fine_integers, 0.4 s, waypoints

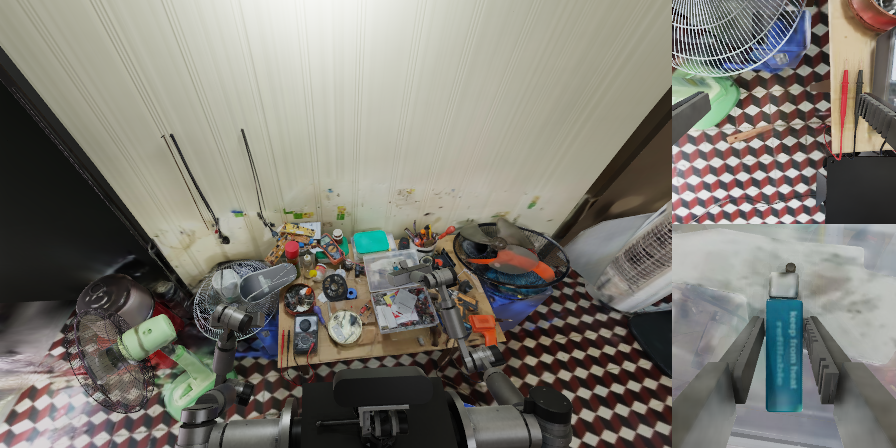R 615 -209 160, 62 13 -77, 24 -97 3, 24. L 392 399 193, 28 1 -96, -1 -100 -2, 92. Camera -68 65 1294, 65 -1 -76, -4 -100 -2
61488,-20946,15965,-28838,-3714,-10395,2441,39182,39859,19282,-30954,220,-4388,9200

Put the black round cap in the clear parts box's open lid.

61039,-20995,16871,-28863,-3726,-10341,3191,39021,39951,19148,-30949,195,-4378,9200
